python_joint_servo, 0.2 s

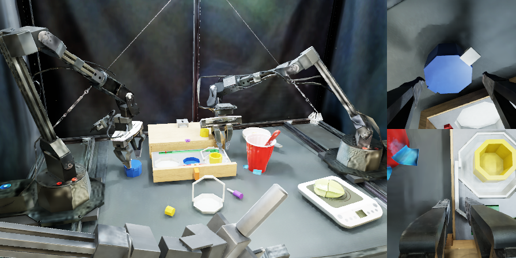R joints -37 41 -18 31 90 -128, 172 -47 44, -61 1 -80, 5 100 -3, 14. L joints 39 -11 51 0 49 -116, 141 277 48, 1 -2 -100, 89 -45 2, 63. Camera -745 287 525, 90 -21 -39, -23 -97 1
right.servo_j([-0.638, 0.713, -0.317, 0.536, 1.576, -2.241])
right.gripper.move(0.014)
left.servo_j([0.676, -0.201, 0.891, 0.006, 0.855, -2.024])
left.gripper.move(0.063)

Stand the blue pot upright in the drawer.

right.servo_j([-0.642, 0.710, -0.326, 0.537, 1.587, -2.238])
right.gripper.move(0.015)
left.servo_j([0.675, -0.193, 0.896, 0.007, 0.846, -2.026])
left.gripper.move(0.062)
